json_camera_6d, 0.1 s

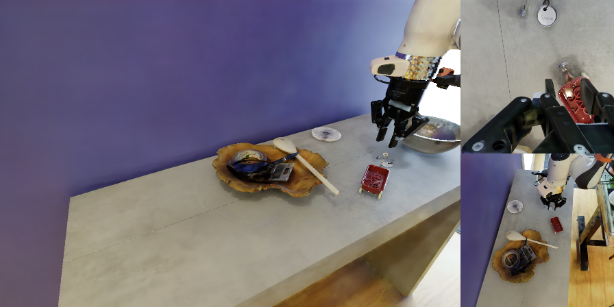R 412 -35 641, 1 84 54, 39 50 -78, 33. Camera 436, -2 -84 -54
{"arm": {"position": [0.412, -0.035, 0.641], "rotation": [0.921, -0.219, 0.321, 0.388, 0.498, -0.775], "gripper": 0.033}}

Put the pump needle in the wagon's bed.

{"arm": {"position": [0.435, -0.052, 0.670], "rotation": [0.986, -0.105, 0.128, 0.164, 0.521, -0.838], "gripper": 0.026}}
